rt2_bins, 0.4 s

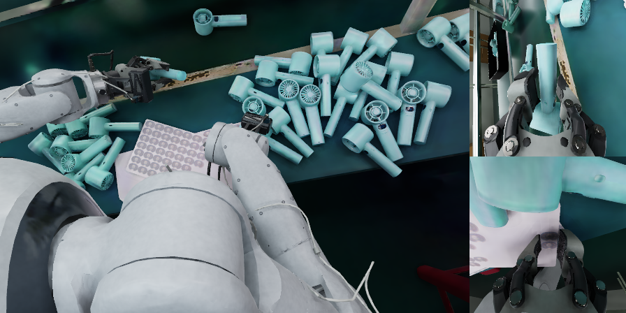R 162 -268 15, 1 1 -100, -46 -89 -1, 26. L 424 -105 132, 29 -82 -50, -70 17 -69, 25. Camera 12 -343 800, 24 14 -96, -15 -97 -18

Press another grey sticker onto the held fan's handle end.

0 137 130 159 140 112 126 205 128 128 128 128 128 128 234
